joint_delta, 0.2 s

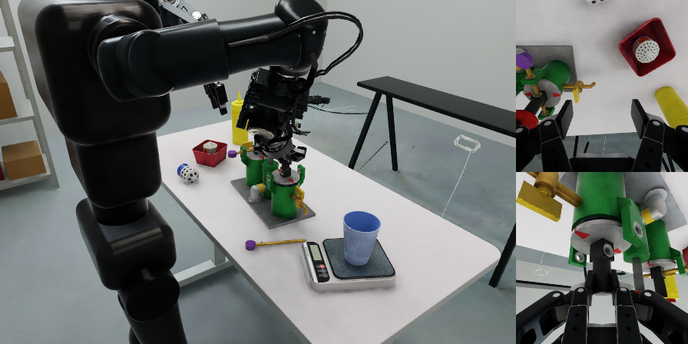R joints 94 -21 -41 101 -63 -15 -24, 412 -83 178, 57 44 -69, -61 80 0, 23. L joints -94 42 18 -92 28 -36 42, 389 241 226, 20 -6 -98, 14 99 -3, 70. Camera -171 -833 652, 48 73 -48, 84 -55 0

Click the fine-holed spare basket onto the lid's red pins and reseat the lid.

R495512490488505490505477 L500500500500500500500501
